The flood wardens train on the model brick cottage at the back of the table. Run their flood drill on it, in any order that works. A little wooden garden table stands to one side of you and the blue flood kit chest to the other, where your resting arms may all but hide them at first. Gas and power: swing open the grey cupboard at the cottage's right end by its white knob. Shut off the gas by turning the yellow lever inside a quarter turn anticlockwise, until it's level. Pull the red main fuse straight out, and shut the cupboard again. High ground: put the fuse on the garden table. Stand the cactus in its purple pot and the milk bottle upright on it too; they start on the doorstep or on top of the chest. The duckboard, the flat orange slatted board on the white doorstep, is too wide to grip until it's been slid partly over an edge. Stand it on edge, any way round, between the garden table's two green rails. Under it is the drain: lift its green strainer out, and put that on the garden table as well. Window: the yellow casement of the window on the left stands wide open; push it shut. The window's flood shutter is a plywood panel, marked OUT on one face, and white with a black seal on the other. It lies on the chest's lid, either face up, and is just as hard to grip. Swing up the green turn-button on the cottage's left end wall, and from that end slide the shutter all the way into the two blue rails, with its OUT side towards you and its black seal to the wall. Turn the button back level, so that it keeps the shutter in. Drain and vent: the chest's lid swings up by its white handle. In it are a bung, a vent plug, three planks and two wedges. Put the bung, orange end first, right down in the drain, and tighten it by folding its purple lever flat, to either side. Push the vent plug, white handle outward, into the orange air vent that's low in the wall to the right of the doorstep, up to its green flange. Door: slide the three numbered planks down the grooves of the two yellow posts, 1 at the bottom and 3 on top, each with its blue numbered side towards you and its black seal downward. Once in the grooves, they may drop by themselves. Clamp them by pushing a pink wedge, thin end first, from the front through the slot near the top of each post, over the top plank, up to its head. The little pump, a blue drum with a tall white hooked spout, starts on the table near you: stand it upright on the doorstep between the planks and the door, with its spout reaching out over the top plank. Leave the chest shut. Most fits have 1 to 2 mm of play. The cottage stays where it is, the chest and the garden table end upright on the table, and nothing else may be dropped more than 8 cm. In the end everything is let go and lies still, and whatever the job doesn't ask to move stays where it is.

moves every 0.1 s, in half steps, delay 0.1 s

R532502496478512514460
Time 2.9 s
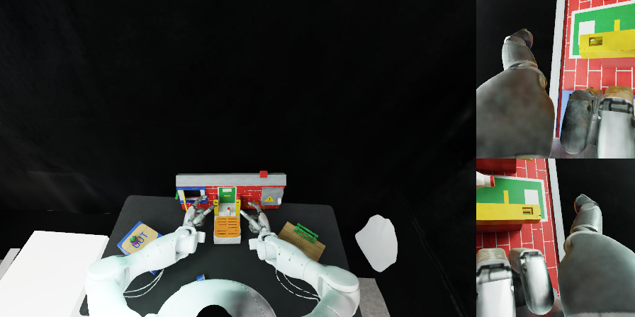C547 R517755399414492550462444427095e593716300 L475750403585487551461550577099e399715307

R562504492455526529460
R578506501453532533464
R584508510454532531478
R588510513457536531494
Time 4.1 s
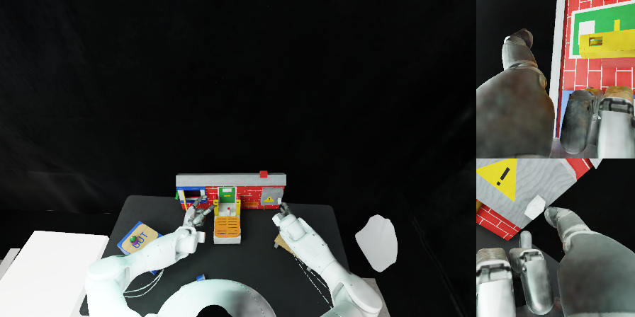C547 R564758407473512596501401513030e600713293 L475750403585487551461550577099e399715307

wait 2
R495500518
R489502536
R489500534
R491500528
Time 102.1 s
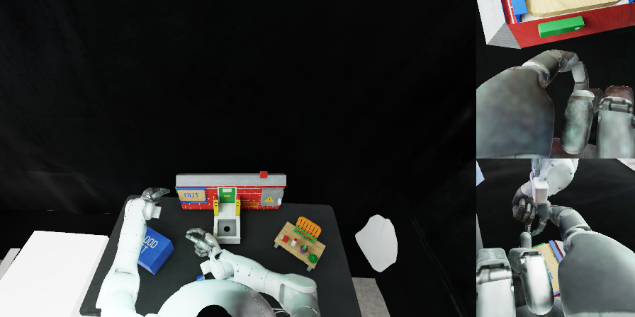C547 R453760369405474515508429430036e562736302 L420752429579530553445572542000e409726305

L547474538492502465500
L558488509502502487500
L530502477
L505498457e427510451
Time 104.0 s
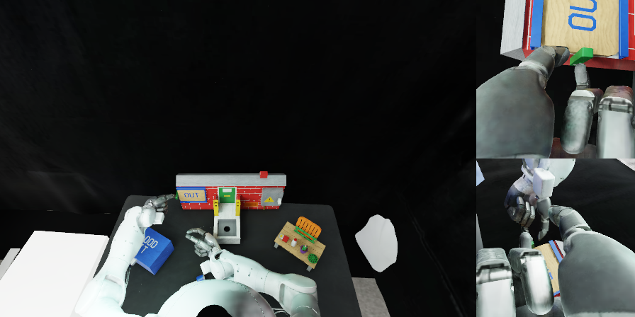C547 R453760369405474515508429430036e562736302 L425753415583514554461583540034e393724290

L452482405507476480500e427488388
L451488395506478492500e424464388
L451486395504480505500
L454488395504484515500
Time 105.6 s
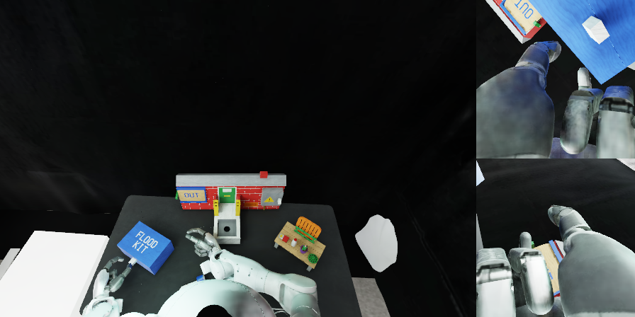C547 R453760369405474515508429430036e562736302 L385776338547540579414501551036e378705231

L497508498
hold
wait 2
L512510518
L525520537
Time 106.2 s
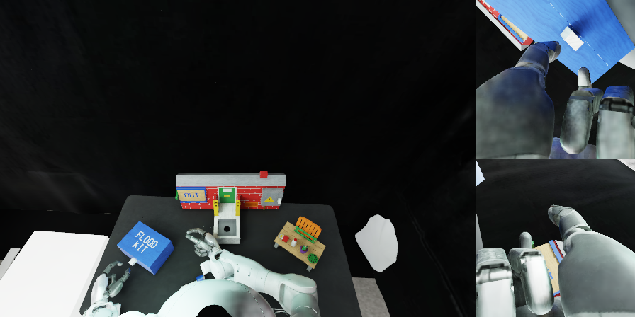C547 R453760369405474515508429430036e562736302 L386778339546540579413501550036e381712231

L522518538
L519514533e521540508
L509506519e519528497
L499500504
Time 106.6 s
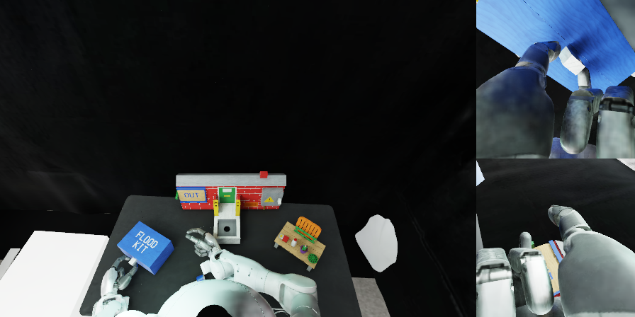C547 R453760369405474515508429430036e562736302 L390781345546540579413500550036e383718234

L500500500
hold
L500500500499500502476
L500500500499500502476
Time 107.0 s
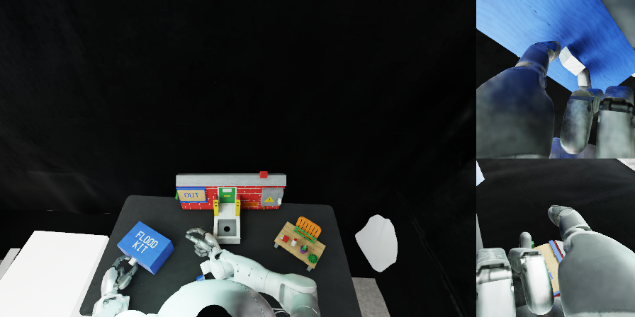C547 R453760369405474515508429430036e562736302 L390781346546540579414500550022e384719234

L498500499500500500493
L498502499500500500494
L500502500500500500494
L500500500500498500494
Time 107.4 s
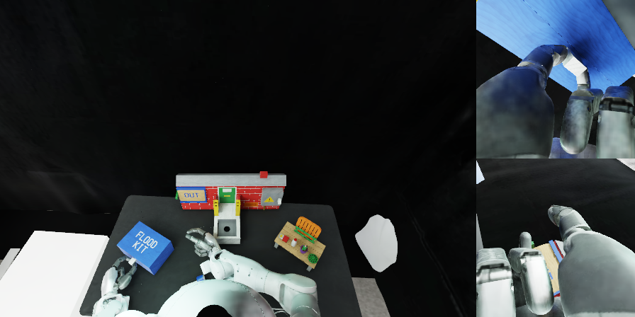C547 R453760369405474515508429430036e562736302 L390781345546540579414500550021e384718234

L498500499500500500504
hold
hold
hold
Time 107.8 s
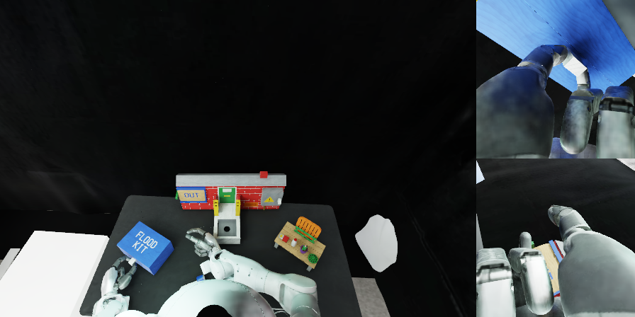C547 R453760369405474515508429430036e562736302 L390781345546540579414500550021e383717233

L504468505
L508434510
L513424519
L516426526e491476491
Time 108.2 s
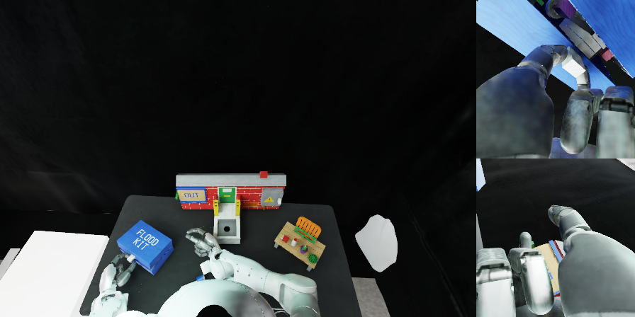C547 R453760369405474515508429430036e562736302 L391770348546541579413501550021e381713233

L520430534e500492493
L524436536503500500500
L528440544506500499500
L532444549508502499500
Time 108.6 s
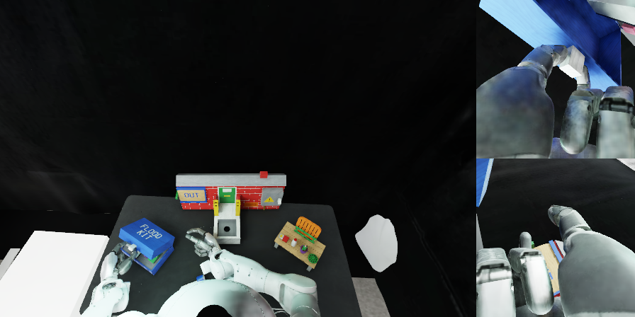C547 R453760369405474515508429430036e562736302 L396756356545539580413500549021e379711234

L533452555507502497500e506528526
L535456558507502497500e511540530
L537466562507500497500
L539472564507500497500
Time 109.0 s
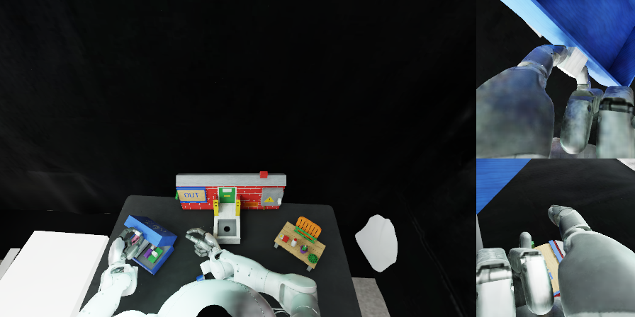C547 R453760369405474515508429430036e562736302 L403747368546534582413500549021e380717242

L539482566505502496500
L538490568505502496500e533560550
L535498558505500496500e541560543
L529502549505500496500
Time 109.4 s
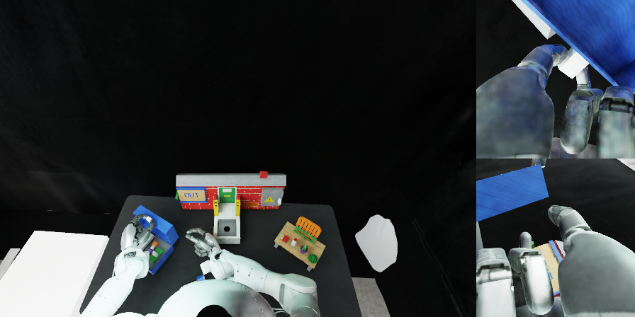C547 R453760369405474515508429430036e562736302 L411746382547530583413500550021e384726254

L523504543
L521506539504500498500
L511502522
L504496505
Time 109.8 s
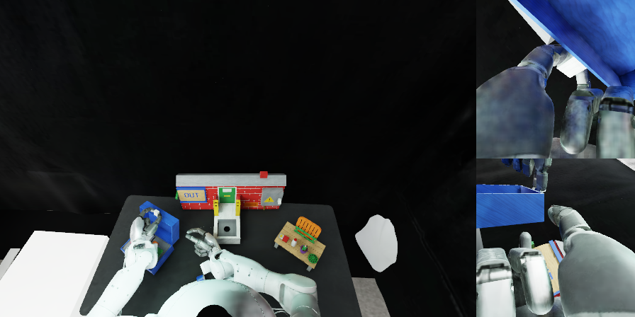C547 R453760369405474515508429430036e562736302 L415747389548528583413501550021e389731260

L500496500
hold
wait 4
L502498501502500501520
L502498501502500501520
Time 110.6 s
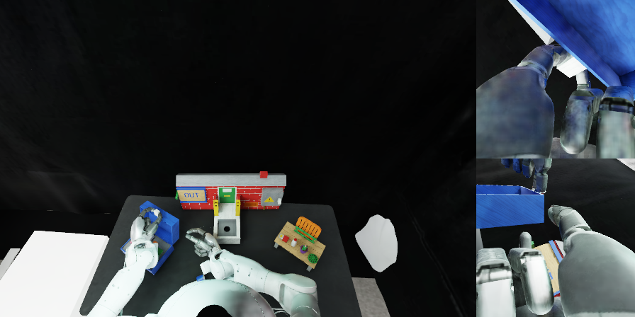C547 R453760369405474515508429430036e562736302 L415747390548527584413500550027e389732260

L500500500500500500511
hold
hold
hold
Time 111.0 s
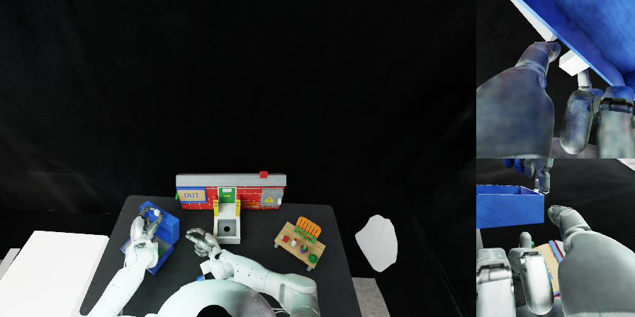C547 R453760369405474515508429430036e562736302 L415746390548527584413500550037e388730259

hold
L476494476
L450484450
L414490466
L385500493
L378500500
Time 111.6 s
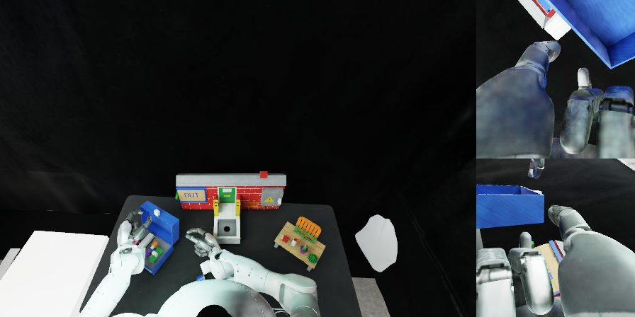C547 R453760369405474515508429430036e562736302 L397745383548527584413500550037e383725253

L377498497
L432498499
L487500501e506506499
Le507508497
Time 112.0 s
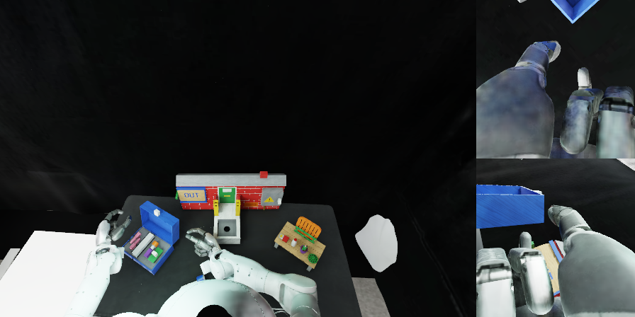C547 R453760369405474515508429430036e562736302 L382745383548527584413500550037e381723252

hold
hold
hold
R540496506477506506495 L531520459489498502506
R580492512450512512495 L562542419481496503506
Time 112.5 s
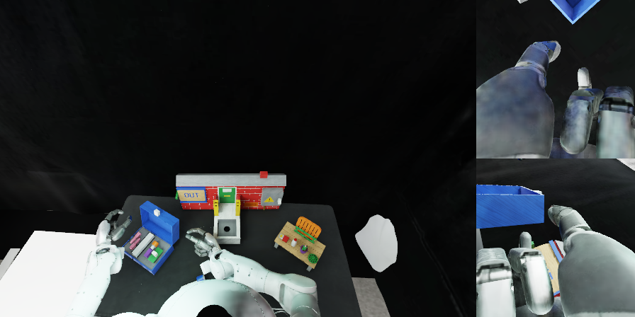C547 R456759369406473519509424436036e566735300 L385746379547530583413501549039e382722248

R593494514445516513500 L567554405482496505500
R591492513445516513500 L564554405485496507500
R590492514445514513500 L559556405487498508500
R592492515446516514500 L557560405489502509500
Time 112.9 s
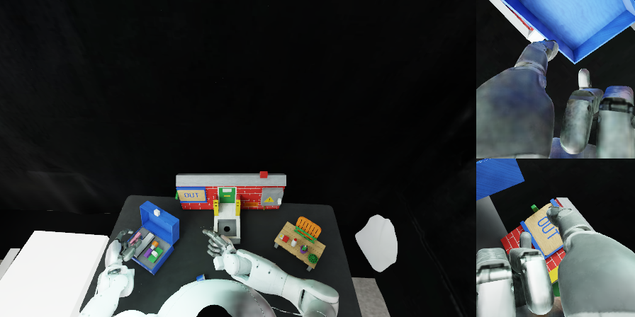C547 R476757372412477541513405473033e581733294 L399758359543542580412502547042e383718234

R591492513446516514500 L555570411489502512500e536506442
R591492513445514513500 L553578417491502513500e549522444
R590492514445514513500 L529544455495500504500
R590490514446516514500 L504508491
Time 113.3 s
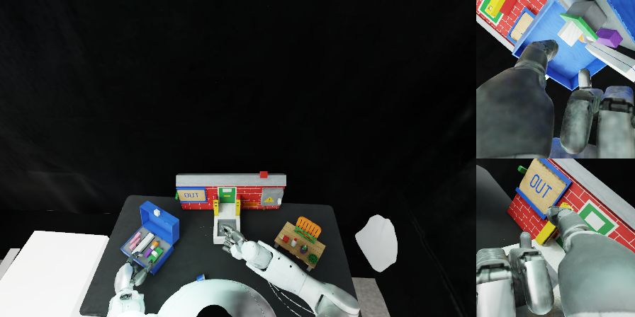C547 R496755375420489559522403513033e592727289 L409771343541550576412499548042e389718225

R590490514445516513500
R588492513445514513500e539452500 Le523514484
R590490514446516514500e538444505 Le527518482
R592488515446516514500
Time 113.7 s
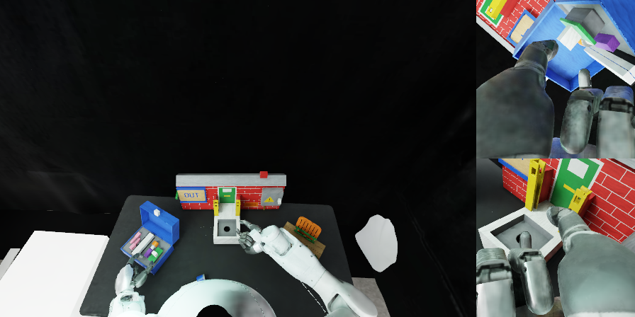C547 R515753377428509568536421549033e600719288 L409771343541550576412499548042e391719223

R552492509471508507500
R510498502
hold
hold
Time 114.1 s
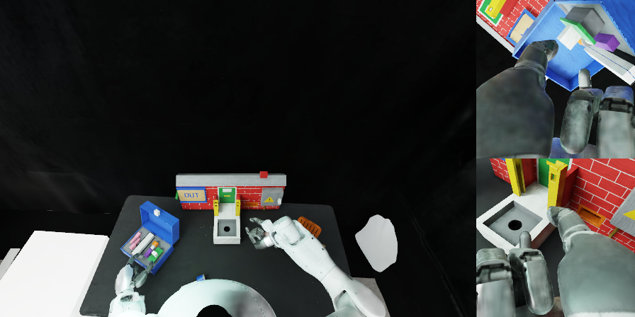C547 R522752378430516569540428557033e602715288 L409771343541550576412499548042e392720223

hold
hold
hold
hold
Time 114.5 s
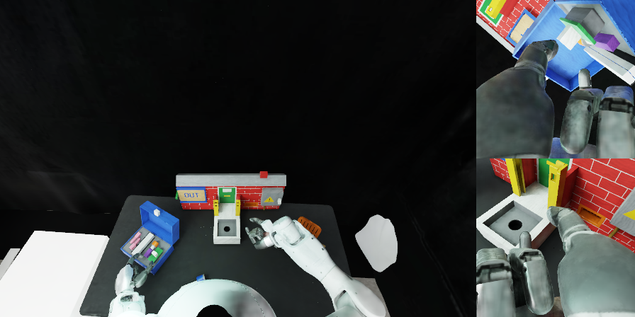C547 R522752378430516569540428557033e602715288 L409771343541550576412499548042e393721223

L508520510
L515540520
L515538520
L512534518e530538513
L505518511e524524504
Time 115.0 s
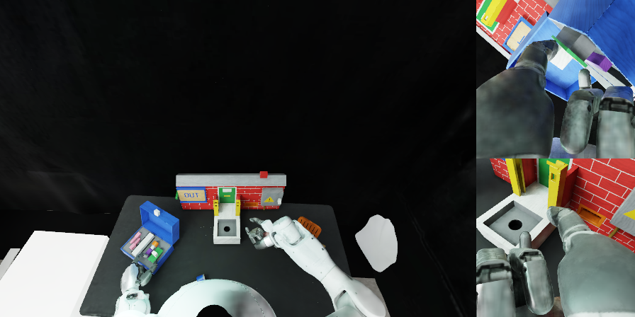C547 R522752378430516569540428557033e602715288 L411779347541550576412498548042e395726226

L500504503
hold
hold
hold
L500500500500500500478
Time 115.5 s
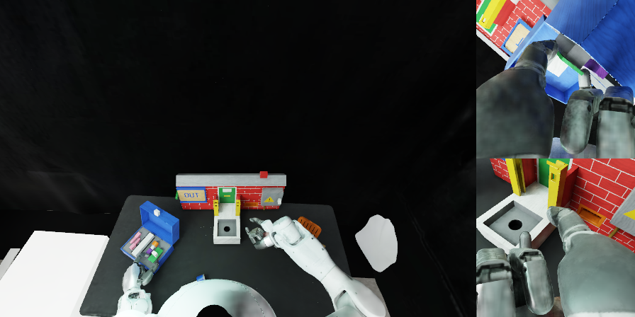C547 R522752378430516569540428557033e602715288 L411780348541550576412499548042e397728227

L500500500500500500478
L500500500500500500491
L500500500500500500491
L500500500500500500491
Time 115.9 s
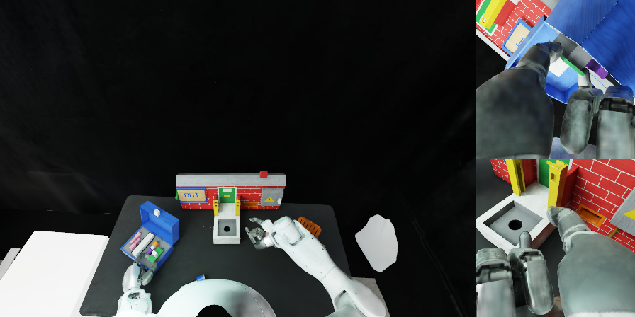C547 R522752378430516569540428557033e602715288 L412780348541550576412498548032e397728227

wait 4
L503470500
L503442500
L546446510511516515490
L591458520521532529490
L609466530525540534490
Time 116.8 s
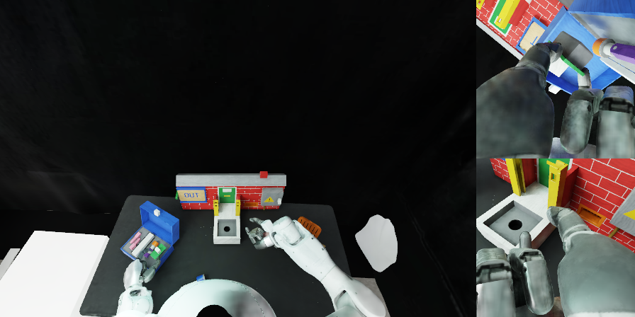C547 R522752378430516569540428557033e602715288 L422769350545549575420485558032e395727229

L614472533526544536490e506532543
L613478538525546537490e510536551
L612482542526544540490
L610482548526542543490
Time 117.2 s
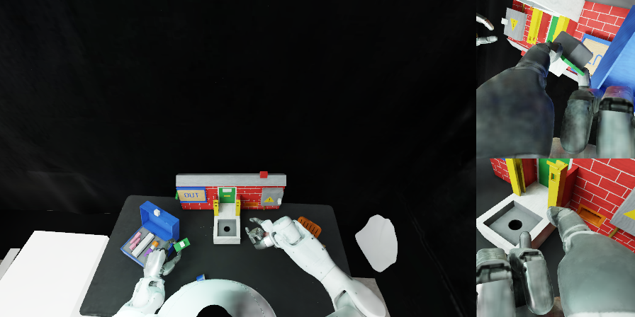C547 R522752378430516569540428557033e602715288 L447764358555550567453452574032e396734240

L613482552526542543490
L609482557525540542490
L607482560525538542490e487496630
L607480563523538540490e465456668
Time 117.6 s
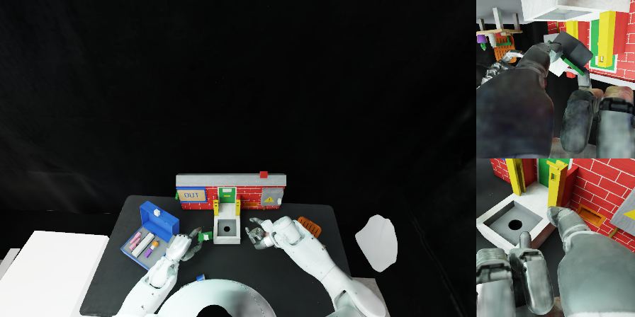C547 R522752378430516569540428557033e602715288 L472762370557557559496430571032e398737263

L599478567525538542490
L598474566525542537490
L601468566523544533490
L608466561523548530490
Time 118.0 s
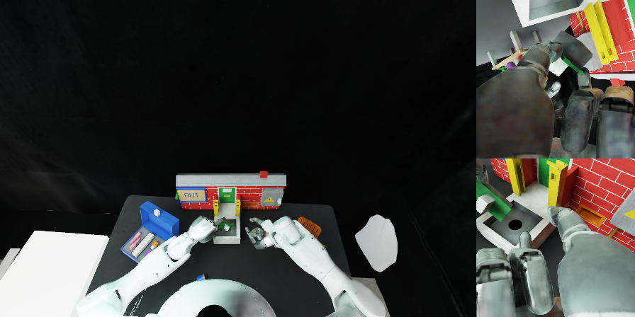C547 R522752378430516569540428557033e602715288 L495758384557564551538424552032e400728294

L608462558522552528490
L563474532512530514490e552464568
L518488505504506501490e508480520
hold
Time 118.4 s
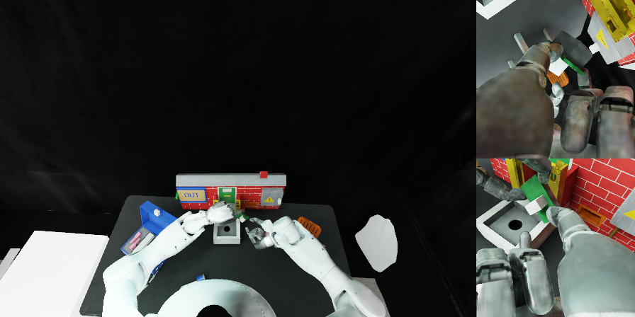C547 R522752378430516569540428557033e602715288 L508753391560567544557426534032e411722310

hold
hold
R482508519499502504500
R462516537500506507500
R461510534
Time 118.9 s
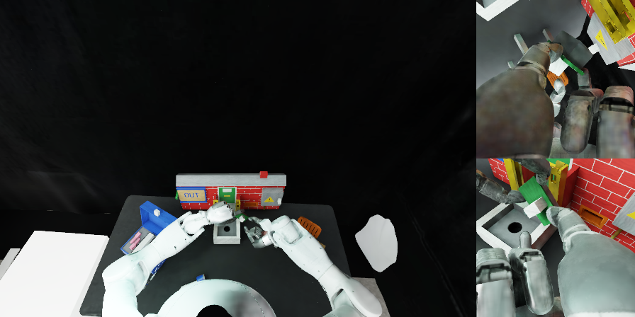C547 R518754382431514571543430556033e600716291 L508753391560566544557425534032e411722310

R468506529e481488538
R483502517e493480527
R498498506
hold
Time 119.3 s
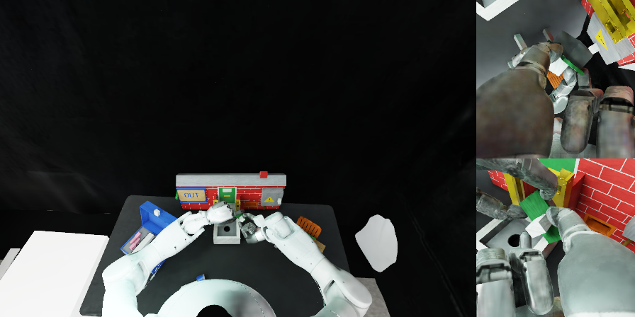C547 R514755386431514571544430556033e596717296 L508753391560566544557425534032e411722310

hold
R500500500500500500478
R500500500500500500478
R500500500500500500490
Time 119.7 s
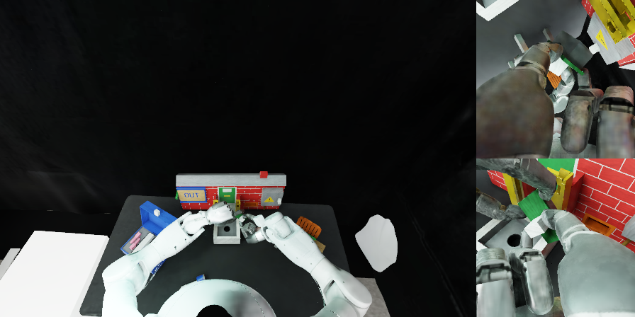C547 R514755386431514571544430556022e596717296 L508753391560566544557425534032e411722310

R500500500500500500491
R498500499500500500491
hold
hold
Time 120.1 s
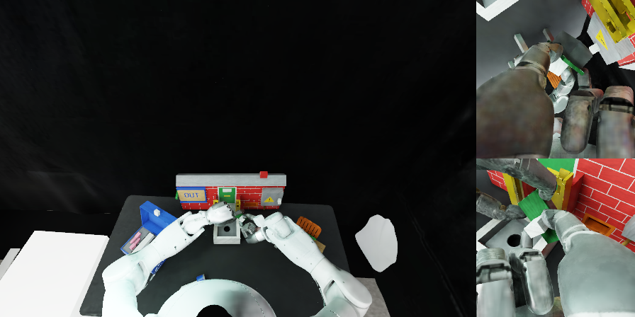C547 R514755386431514571544430556022e596717296 L508753391560566544557425534032e411722310

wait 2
L500500500500500500521
L500500500500500500521
L501500498500500500512
hold
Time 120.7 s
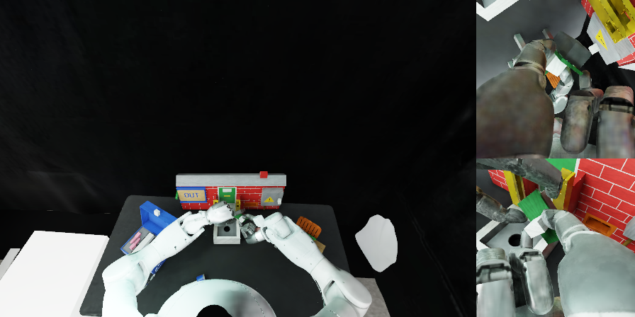C547 R514755386431514571544430556022e596717296 L508753391560566545557425534048e411722310

hold
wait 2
L485484490
L469466478
L463464476
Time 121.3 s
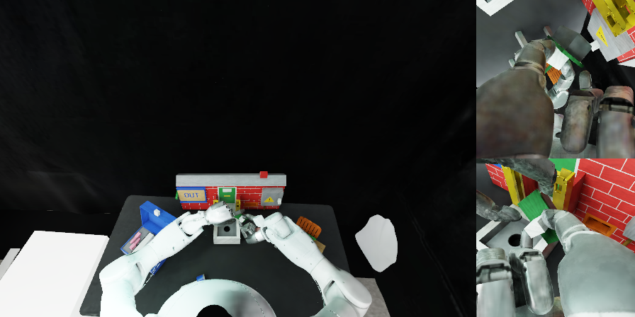C547 R514755386431514571544430556022e596717296 L505749388560566544557425534048e407720309

L466464476e446458494
L479480488e467464501
L492494501
hold
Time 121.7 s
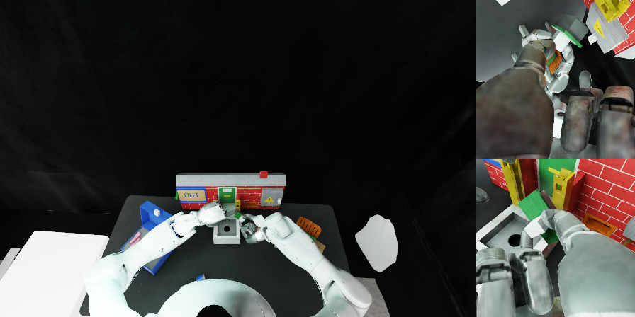C547 R514755386431514571544430556022e596716296 L501745386560566545557425534048e399716307

hold
R526510501519490484490 L465504459491486474487
R550522501536482466490 L429510421484472450487
R550552526524492463490 L405522419481468450500
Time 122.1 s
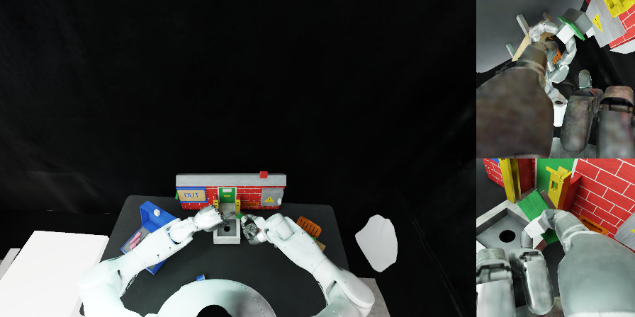C547 R519757386428513568530417548022e597714297 L493745377567556548537418544037e393717298

R544580553510502461490e477484540 L401520426482466453500
R529582567515508454490e457494555 L394520435480464455500
R522576574519512448490 L389522442480464459500
R510572580523514450490 L386520454478462462500
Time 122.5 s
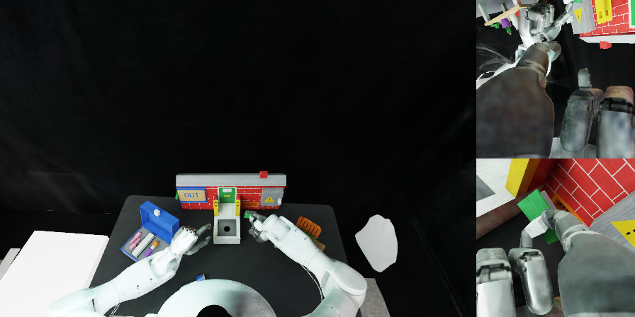C547 R528775400440529575500407536021e590714304 L470749362570539560493420560037e382719276

R503564590527514455490 L383520465476462464500e491522377
R494536547513506478490 L381522471478460465500e513538355
R488506506 L369528472474456464500e520526363
L371528478472456466500
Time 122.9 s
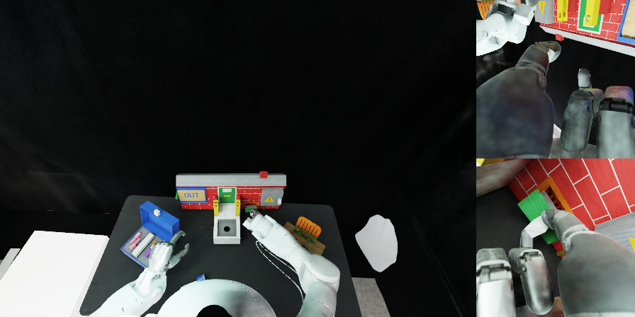C547 R528784412451531582484405526021e578718311 L444752357559533574454438564037e380720254

Re501486508 L379526484472458466500
Re500482510 L380526490472462466500e506486443
L382530491471464468500e506486450
L385536493470470469500
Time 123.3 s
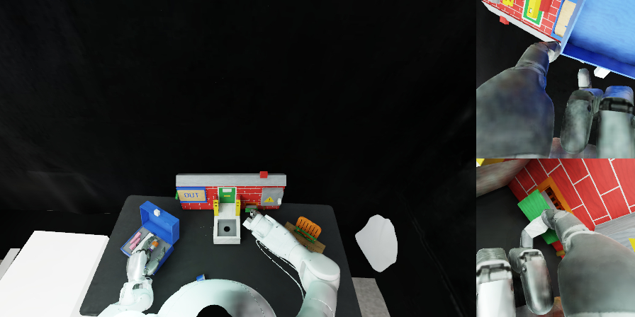C547 R528783412451530581484405526021e578716312 L417758355544537582423468555037e381718240

L387542497469476471500
L391550499467484477500e509498472
L395558500467492481500e511506481
Re500486507 L441534498482494490500
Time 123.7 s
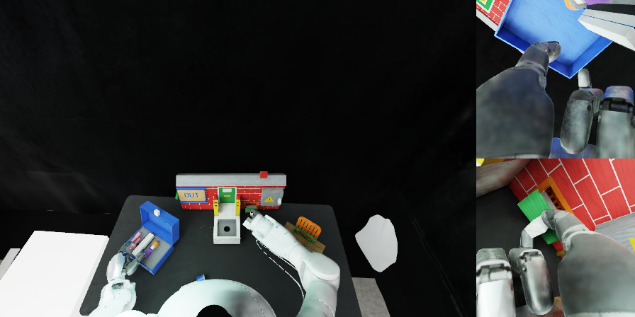C547 R528784412451531581484405526021e578716312 L392770354541549577413498549037e381715235

Re500488507 L490504500
hold
hold
hold
